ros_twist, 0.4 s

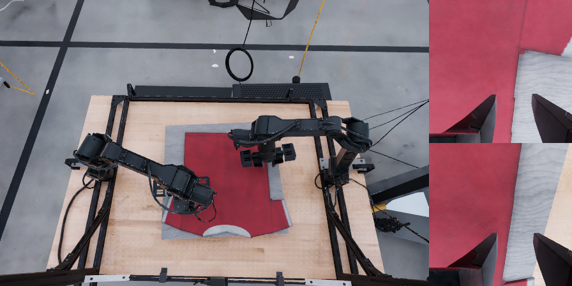R 14 -185 120, -19 -20 -96, 10 -98 19, 30. L -69 124 120, 22 3 -97, -7 100 2, 30. Camera -296 7 1038, 40 1 -92, 2 -100 0

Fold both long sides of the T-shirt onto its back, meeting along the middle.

right_twist: {linear: {x: -0.005, y: -0.003, z: -0.060}, angular: {x: 0.02, y: 0.00, z: -0.02}}
right_gripper: {position: 0.000}
left_twist: {linear: {x: 0.005, y: 0.003, z: -0.059}, angular: {x: 0.00, y: 0.02, z: -0.02}}
left_gripper: {position: 0.000}
